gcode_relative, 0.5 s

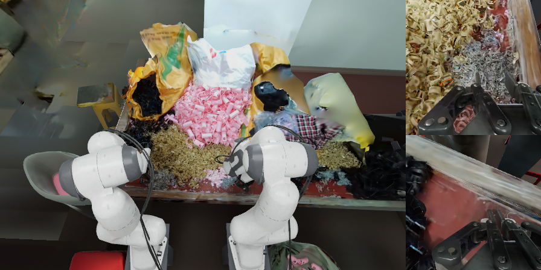R 262 -282 15, -46 -20 -87, -38 92 0, 9. L 325 244 58, -5 -59 -81, -100 8 0, 43. Camera -143 2 1241, 54 -2 -84, -1 -100 2

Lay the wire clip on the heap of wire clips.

T1 G91 G1 X0.2 Y-0.3 Z-0.2 A0.0 B0.0 C0.0 S0.4
T2 G91 G1 X-4.2 Y-124.6 Z37.3 A-6.9 B0.8 C-0.1 S43.0
